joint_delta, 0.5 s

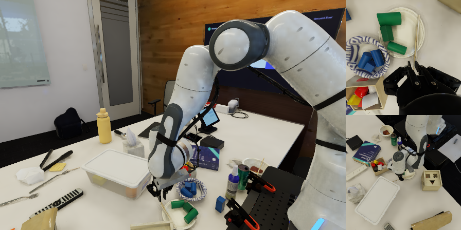R joints 21 49 -5 -121 15 168 21, 502 122 35, -3 -1 -100, 34 94 -2, 22. Camera 92 549 642, 61 -72 -34, -76 -65 3

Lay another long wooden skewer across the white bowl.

R490523513519504521501478
